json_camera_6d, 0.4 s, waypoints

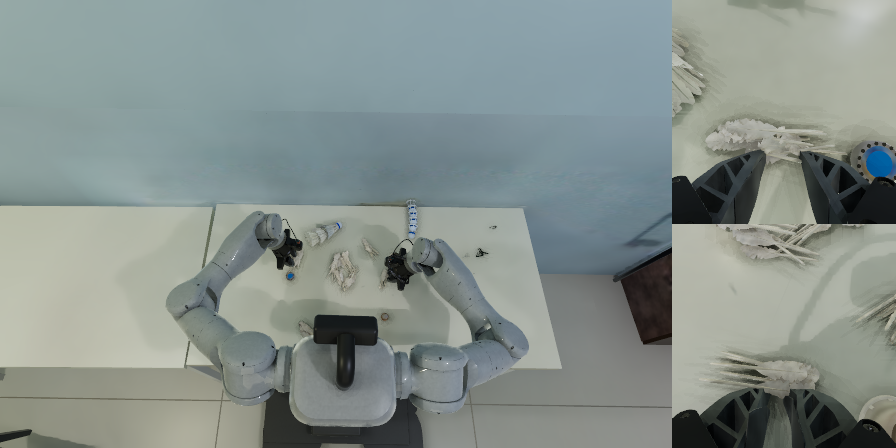R 191 186 1397, -40 38 83, 14 -87 47, 14. L -154 129 1424, 28 49 83, -13 87 -47, 25. Camera 1334, 1 -47 -88
{"right": {"position": [0.191, 0.186, 1.397], "rotation": [-0.906, -0.305, -0.295, 0.141, -0.873, 0.467], "gripper": 0.014}, "left": {"position": [-0.154, 0.129, 1.424], "rotation": [0.951, -0.025, -0.308, -0.130, 0.873, -0.471], "gripper": 0.025}}

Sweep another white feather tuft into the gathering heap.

{"right": {"position": [0.171, 0.182, 1.398], "rotation": [-0.902, -0.308, -0.302, 0.141, -0.873, 0.468], "gripper": 0.014}, "left": {"position": [-0.126, 0.132, 1.423], "rotation": [0.950, -0.020, -0.311, -0.135, 0.874, -0.467], "gripper": 0.025}}
